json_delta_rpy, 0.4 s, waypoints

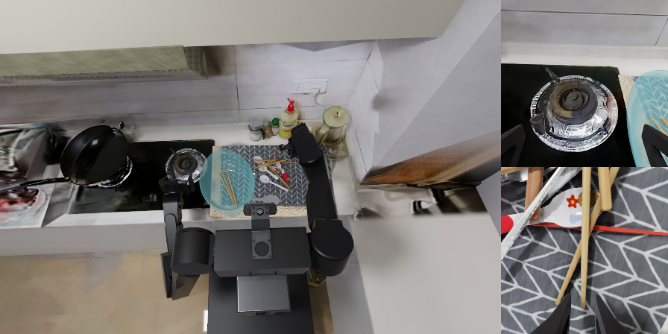R 580 -194 50, -8 26 -96, 96 28 0, 19. L 401 347 199, 93 1 -37, 2 -100 3, 99. Camera -171 23 1298, 48 0 -88, -3 -100 -2

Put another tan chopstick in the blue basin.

{"right": {"position": {"x": 1.0, "y": 1.5, "z": -3.8}, "rotation": {"roll": 1.3, "pitch": -3.7, "yaw": 0.1}, "grip": 0.20}, "left": {"position": {"x": 0.1, "y": -0.2, "z": -0.1}}}
